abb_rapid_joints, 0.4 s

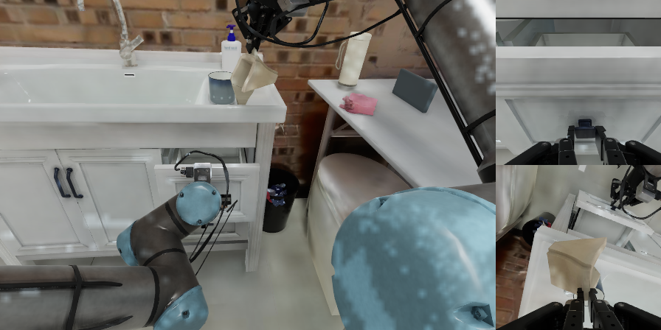R joints 96 -90 57 -88 -83 -13, 532 -83 777, 50 18 -85, -35 94 -1, 9. L joints 23 -97 133 -149 -47 -237, 464 34 373, 74 1 -67, 1 -100 0, 29. Camera -102 -5 897, 81 -11 -58, -10 -99 5
T_ROB_R: MoveAbsJ [96.0,-89.8,57.3,-88.3,-83.0,-12.9], vmax, fine, tool0;
T_ROB_R: g_MoveTo 8.5;
T_ROB_L: MoveAbsJ [23.4,-97.2,132.7,-148.8,-46.9,-237.1], vmax, fine, tool0;
T_ROB_L: g_MoveTo 29.2;

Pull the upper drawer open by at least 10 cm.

T_ROB_R: MoveAbsJ [100.5,-90.8,66.0,-78.9,-83.8,-24.6], vmax, fine, tool0;
T_ROB_R: g_MoveTo 0.0;
T_ROB_L: MoveAbsJ [7.5,-111.4,138.1,-124.7,-42.5,-258.7], vmax, fine, tool0;
T_ROB_L: g_MoveTo 11.6;
